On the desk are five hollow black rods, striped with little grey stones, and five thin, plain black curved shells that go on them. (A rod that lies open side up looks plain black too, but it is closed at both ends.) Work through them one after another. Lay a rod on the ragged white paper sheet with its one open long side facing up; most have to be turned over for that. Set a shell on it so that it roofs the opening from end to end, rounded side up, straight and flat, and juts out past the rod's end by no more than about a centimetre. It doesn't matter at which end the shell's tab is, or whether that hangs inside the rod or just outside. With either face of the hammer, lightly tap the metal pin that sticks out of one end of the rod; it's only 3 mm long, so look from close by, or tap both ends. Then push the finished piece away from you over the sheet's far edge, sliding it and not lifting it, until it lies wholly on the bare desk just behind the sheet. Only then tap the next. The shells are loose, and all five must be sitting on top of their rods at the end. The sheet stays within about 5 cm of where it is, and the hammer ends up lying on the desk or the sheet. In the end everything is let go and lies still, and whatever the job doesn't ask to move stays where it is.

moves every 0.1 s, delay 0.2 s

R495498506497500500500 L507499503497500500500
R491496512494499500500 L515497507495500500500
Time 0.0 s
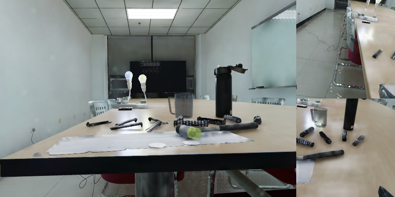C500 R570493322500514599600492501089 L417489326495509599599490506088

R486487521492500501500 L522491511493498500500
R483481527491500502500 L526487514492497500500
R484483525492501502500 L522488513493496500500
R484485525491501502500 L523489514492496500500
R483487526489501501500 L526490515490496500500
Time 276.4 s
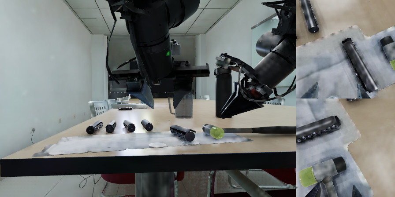C500 R544511358435571528529488595032 L507506346519571568597498475039

R508500494501485501500 L498502500
R507500494500487501500 L498502500
R505498495500488502500 L498502499
R504498494500488502500 L497503499
R505498494500489502500 L498503500
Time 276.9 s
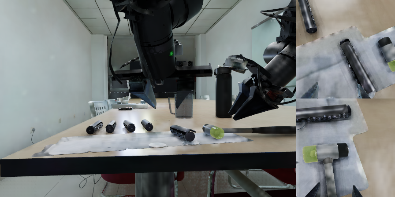C500 R548511358433572518509484598032 L507506346519571568597498475039

R502498494499493502500 L498503500
R502498495499493502500 L497503499
R503498496499492502500 L498502499
R502498495499494502500 L498502500
R499498494498497502500 L498502499
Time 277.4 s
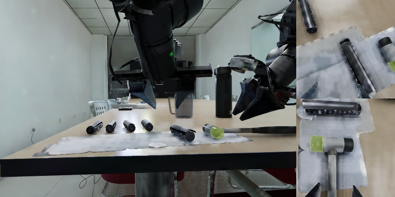C500 R551512358431572509494481598032 L507506346519571568597498475039

R498497496498499502500 L497502499
R497498496498500502500 L498502499
R497498496497500502500 L498502500
R497498496497500502500 L498502500
R497498496498500502500 L498502499
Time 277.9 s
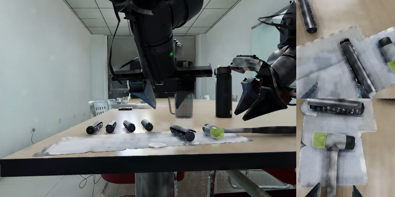C500 R552512358431572508492481598032 L507506346519571568597498476039

R497498495498500502500 L498502499
R497498495498500502500 L497502499
R497498496498500502500 L497502499
R497497496498500502500 L498502499
R497497496498500502500 L498502499
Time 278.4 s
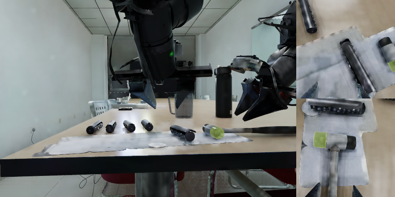C500 R552512357431572507491482598032 L507506346519571568597498476039

R497497496498500502500 L497503499
R498497496498500502500 L498502500
R498503497498500502500 L509504500
R497508498 L518507500
R497510498 L520508499
R498509499 L515507499500498501500
R498507499499499502500 L511505500
R498505499 L508504500
R498505498 L503504500
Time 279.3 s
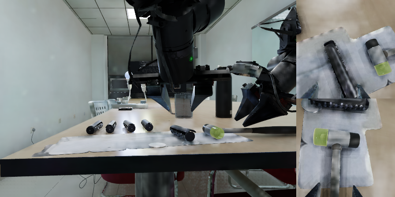C500 R552516357431572507491482598032 L516508347519570569597498476039

R498506498 L499503500
R498507498 L498502499
R498507498 L498502499
R498507498 L498502499
R498505498 L498502499
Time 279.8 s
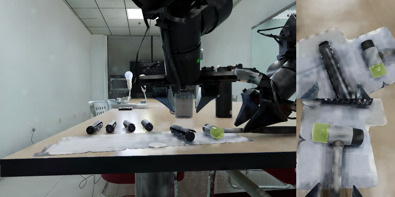C500 R552519357431572506491482598032 L517508347518570569597498476039

R498502498 L498502499
R498500498 L498502500
R498500498 L498502500
R498500498
R498499497
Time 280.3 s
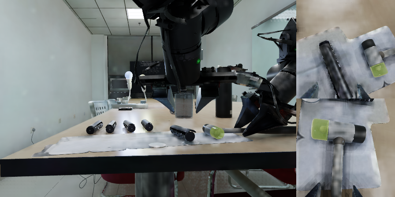C500 R552520357431572507491482598032 L517508346518570569597498477039

R498499497
R498499498
R498499498
R498499498
R498499498
R498499498
R498499498
R498499498
R498499498
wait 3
R500500499499500501469
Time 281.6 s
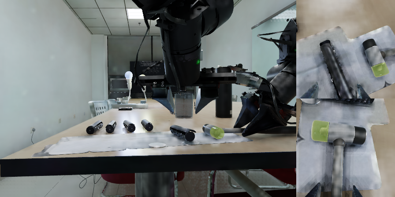C500 R551520357430571506491482598032 L517508347517570569597499477039

R500500499499500501469
R500500499500500500482
R500499500500500500490
R500499500500500500490
R500499500500500500490
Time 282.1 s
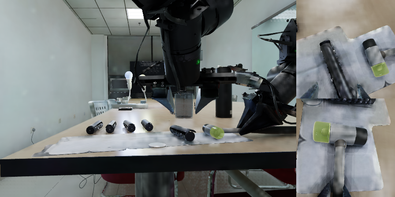C500 R551520357429571506491483598012 L517509347517570569597499477039

R501491501
R501483501
R495474507501500498490
R489467513502499497490
R479471520502499495490
R474480522502499493490
R477490520500499493490
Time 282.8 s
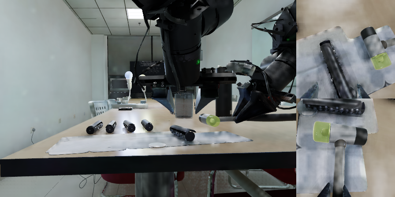C500 R548511362432573506488482598012 L517509347517570569597499477039

R477494521500500493490
R476494523501500493490
R476493523502500493490
R476494522501499493490
R481496520501500493490
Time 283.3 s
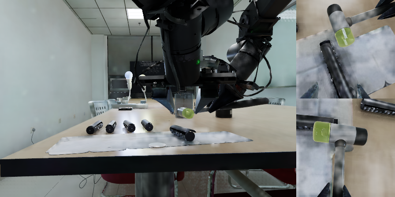C500 R535508372441580505483482597012 L517509347517570569597499477039

R484497516501500494490
R488496512501500495490
R492500510501501497490
R494503508501501497490
R496504507
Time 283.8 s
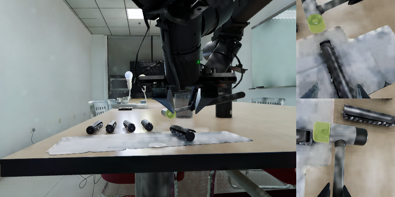C500 R527509379448585504479483596012 L517509347517570569597499477039

R495502507
R496500506
R498501505
R500502504
R500504504
